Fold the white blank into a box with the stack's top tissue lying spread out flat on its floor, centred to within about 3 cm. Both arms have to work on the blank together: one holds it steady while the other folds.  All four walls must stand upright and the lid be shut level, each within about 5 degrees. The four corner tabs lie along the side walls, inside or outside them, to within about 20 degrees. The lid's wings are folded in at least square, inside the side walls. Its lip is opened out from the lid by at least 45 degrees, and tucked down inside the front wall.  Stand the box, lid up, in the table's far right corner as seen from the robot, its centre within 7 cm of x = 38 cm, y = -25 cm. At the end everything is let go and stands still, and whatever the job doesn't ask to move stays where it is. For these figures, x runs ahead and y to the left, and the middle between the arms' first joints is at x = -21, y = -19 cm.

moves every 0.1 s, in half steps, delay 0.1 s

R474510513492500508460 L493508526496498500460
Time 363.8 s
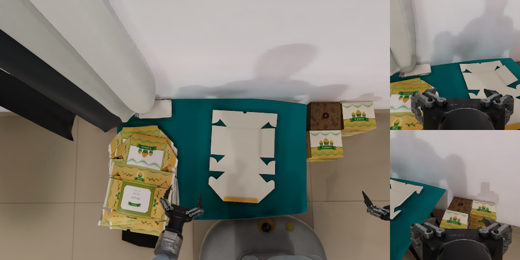C582 R658801242480560578597500525104e649761097 L493799243523556579596497473104e504765099

R449522525484498516460 L483518552492494502460
R435518534484496518460e637464535 L483518564494494502460e405512548
R437520533482496518460e695414542 L485516564494496500460e339450538
R434540518476494517470e686414566 L483528558488498502470
R438536517478494516481 L483534552488498504482
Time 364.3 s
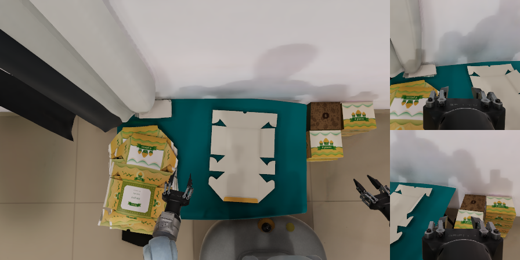C582 R646805249470565570595517524048e672756106 L489802256519560578598496479046e483764108

R440532521478496516493 L483528556490496504494
R441528529480496518500e584484598 L483524560490494502500e394456584
R443526527482496516500 L483524558490496502500e410462586
R447528529482498516500 L481526558490496504500
R441526531482498518500e542506597 L479526562492494504500
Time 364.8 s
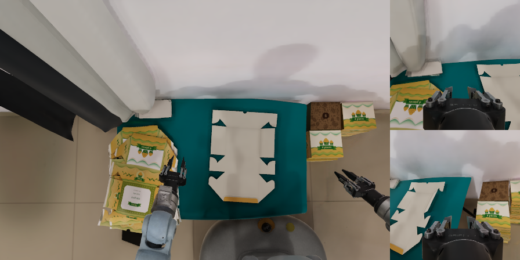C582 R628813256455571555589540522035e695751130 L484809272514568572599497484035e455753129

R447528531482496516500e536504597 L481524562492494502500
R447530531480496516500 L481526560492494502500e456478589
R445530533480498518500 L477528563492494504500e462478589
R445526533482498516500e508516586 L479530558490494502500
R447530531482498516500e506512586 L481530560490494502500
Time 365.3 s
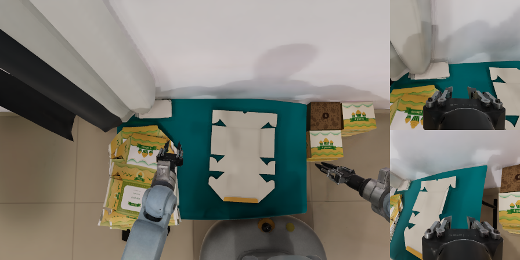C582 R613820262442570541580558515035e700756152 L480816287509574567599497490035e446751150

R447530533482498516500 L481532562492494502500e488494582
R449532531482498516500 L481532558492494504500
R447532531482498518500e492512580 L479538554492494504500
R449536531480498518500e490506584 L485540554492494502500
R457536531482498514500 L487542548492494500500e504498568
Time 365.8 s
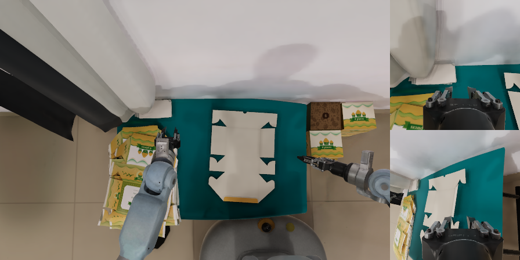C582 R599826269431566530570571507035e699760169 L476824299504578562600499495035e445752167

R474524521490500508500 L491524532496496500500
R478520516492500508500 L491520526496496502500
R476520513490498510500e495496544 L495522526
R478520514490498508500e495494546 L497520526496498500500e503494538
R486518514492500504500 L492516520e497484534
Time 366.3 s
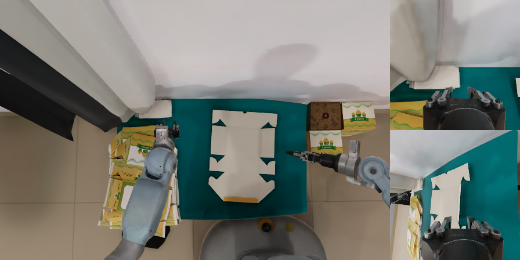C582 R591832273424561522562578500035e695761182 L475832307502581558600498498035e447753178

R486512510494500504500 L490510518498498504500
R486510506e501488528 L492510512
R490510506496500504500e505482530 L500510510498498500500e497484522
R494508506 L498510508e493476524
R496510508496500502500 L492506510
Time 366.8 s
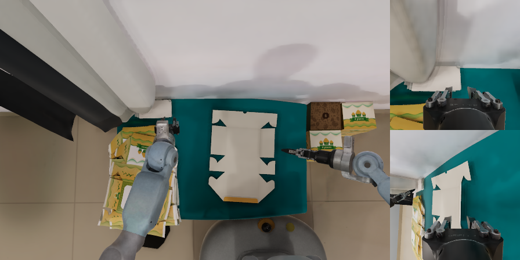C582 R588835275422559520560580497035e695760189 L474834310501582557600499500035e447750184

R490506506 L494506510498498502500
R492506504498500504500e505478530 L498506510
R496504502e509474526 L502504506e494482516
R506506502 Le492478512
L494498500
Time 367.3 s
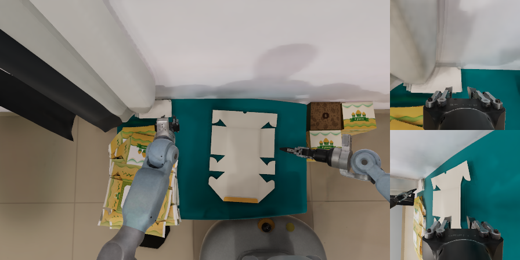C582 R586836276420557519558582496035e695758192 L473836311500583556600500501035e447748187

hold
hold
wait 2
L498504502
L498506508
L498508510
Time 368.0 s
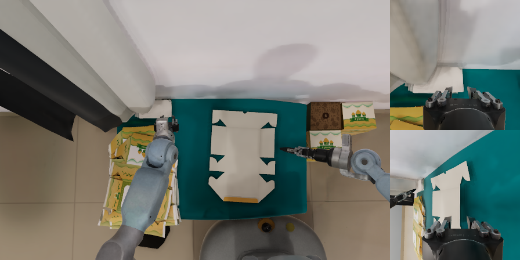C582 R586836276420557519558582496035e695758193 L472836312499583556600500501035e446747188

L502510510e498482520
L498510510e497476522
L492506508
L494506508
L498508510
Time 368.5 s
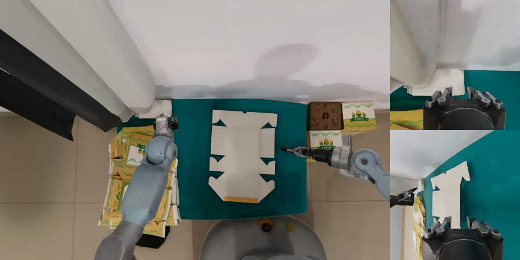C582 R586836276420557519558582496035e695758193 L471838314499583556600500501035e446745191

L502510510e502488518
L500510510e500484520
L494508508
L494508510
L500508510
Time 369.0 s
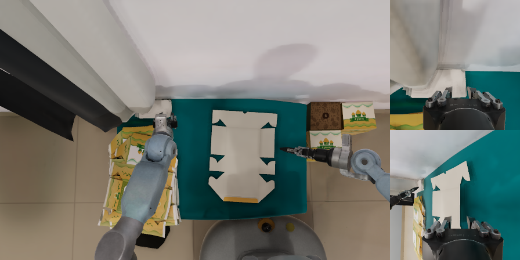C582 R586836276420557519558582496035e695758193 L471840316499583556600500501035e447743194

L502506508
L500506506e500486514
L502508504e498484514
L500510500
L496510500
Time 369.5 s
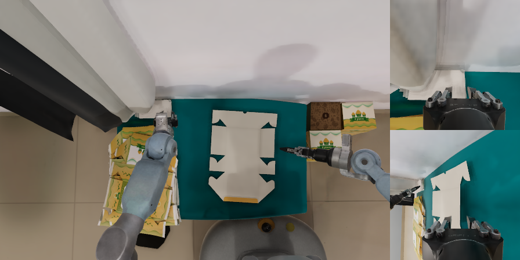C582 R586836276420557519558582496035e695758193 L471842317499583556600500501035e447742196

L500510500
L502510500
L504512498e500490510
L502514498e500490512
L500500500
